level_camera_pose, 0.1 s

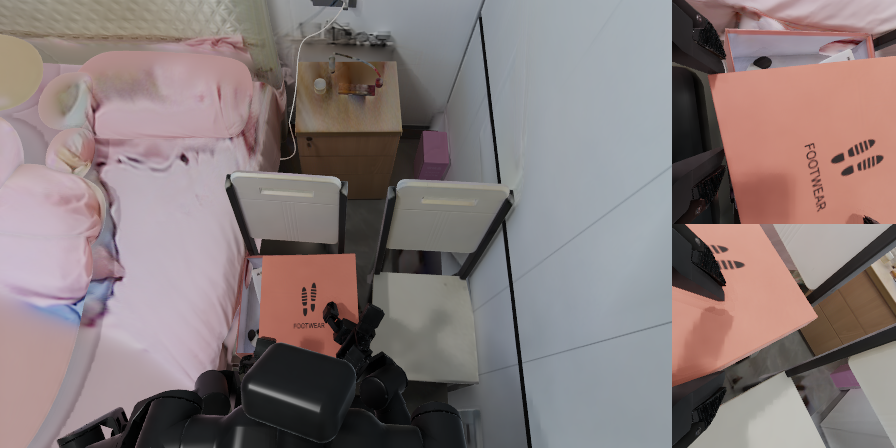R 47 1265 293, -3 72 70, 87 36 -33, 82. L -172 1293 149, 7 89 46, 98 2 -18, 82. Camera 1442, 1 91 41, 100 -1 0
R512816323497572570587536467082 L457823287507589546598502482082

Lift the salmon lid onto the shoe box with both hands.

R495818321491572569587539470082 L447822290508588547599500483082
